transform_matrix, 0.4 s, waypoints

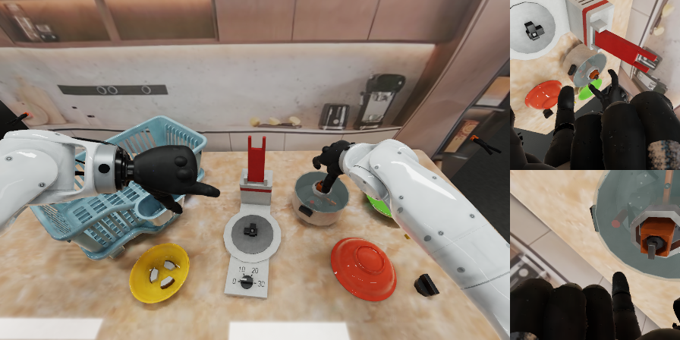R 602 -226 143, 1 0 -100, -100 -7 -1, 75, tips -34 -109 192, -26 -193 192, -10 -141 106, 3 -138 95, 18 -131 88. L 451 127 257, 7 -16 -98, 42 -89 18, 63, tips -24 117 187, -19 194 186, -14 141 92, 4 140 85, 17 139 82. Camera 170 -9 615, 70 1 -71, 1 -100 0
right matrix: 0.066 -0.998 0.009 0.602 -0.998 -0.066 0.002 -0.226 -0.002 -0.009 -1.000 0.143; gripper: 0.075; thumb: -0.034 -0.109 0.192; index: -0.026 -0.193 0.192; middle: -0.010 -0.141 0.106; ring: 0.003 -0.138 0.095; little: 0.018 -0.131 0.088
left matrix: 0.903 0.423 0.072 0.451 0.429 -0.889 -0.160 0.127 -0.004 0.175 -0.984 0.257; gripper: 0.063; thumb: -0.024 0.117 0.187; index: -0.019 0.194 0.186; middle: -0.014 0.141 0.092; ring: 0.004 0.140 0.085; little: 0.017 0.139 0.082

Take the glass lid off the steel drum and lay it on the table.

right matrix: 0.066 -0.998 0.005 0.602 -0.998 -0.066 0.002 -0.225 -0.002 -0.005 -1.000 0.107
left matrix: 0.903 0.423 0.071 0.451 0.429 -0.889 -0.160 0.127 -0.004 0.175 -0.985 0.257; gripper: 0.066
